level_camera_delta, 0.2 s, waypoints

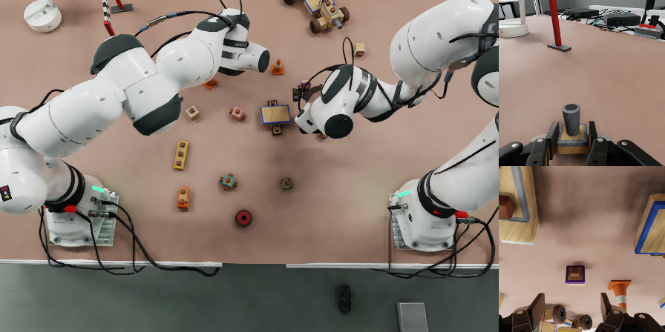R 196 1051 619, -5 71 71, -100 -1 -7, 67. L -203 1108 851, -70 44 56, 63 2 77, 38. Camera 1123, 0 95 31, 100 0 0

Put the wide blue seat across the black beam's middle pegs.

R500522510500498499501 L499496512504501501508
